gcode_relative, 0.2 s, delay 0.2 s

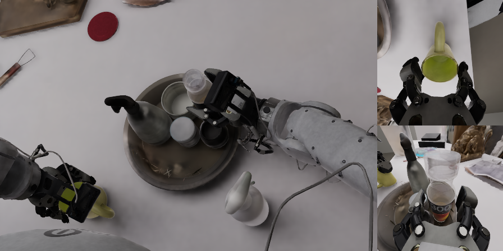R 433 -20 119, 38 92 -7, 92 -38 0, 77. L 207 245 82, -8 -16 -98, -92 39 1, 86. Camera 130 -225 859, 29 27 -92, 8 -96 -26

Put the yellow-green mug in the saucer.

T1 G91 G1 X-1.3 Y-1.3 Z-2.1 A-0.2 B0.2 C0.0 S79.0
T2 G91 G1 X3.2 Y-7.5 Z21.0 A-0.1 B-0.4 C-1.4 S65.6
